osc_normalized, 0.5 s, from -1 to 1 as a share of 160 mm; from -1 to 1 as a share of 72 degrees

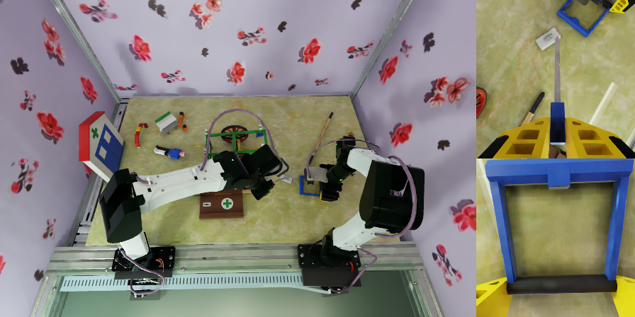R 251 -336 14, 3 14 -99, 99 -13 1, 79. L 203 -96 154, 26 -42 -87, -85 -52 0, 11. Camera -106 -5 847, 50 -1 -86, -1 -100 0

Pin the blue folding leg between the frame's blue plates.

[0.098, 0.082, 0.194, 0.070, 0.001, 0.018, 0.18, 0.000, 0.000, 0.000, 0.000, 0.000, 0.000, 1.00]
